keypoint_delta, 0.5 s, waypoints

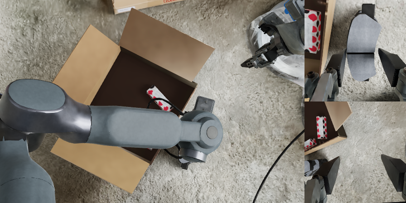R 252 1130 330, -43 90 1, 69 33 64, 61. L 97 1242 117, 0 100 0, 96 0 -28, 46. Camera 1331, 0 98 19, 100 0 0

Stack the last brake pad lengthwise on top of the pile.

R500500500497498497503501503 L502524499518500496486501503
